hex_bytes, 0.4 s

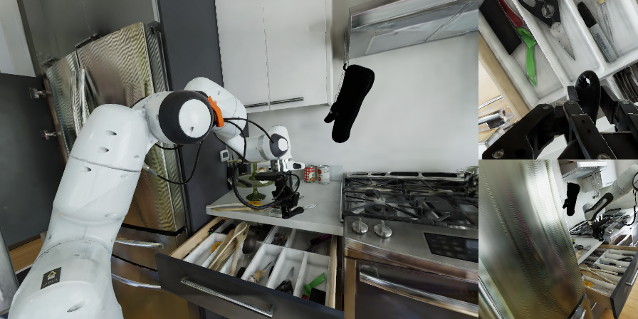R 158 364 732, 2 98 -20, -52 18 84, 26. Camera 431, -2 17 98, 100 9 0

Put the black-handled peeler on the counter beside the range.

5D088E7D67DB842913FFF
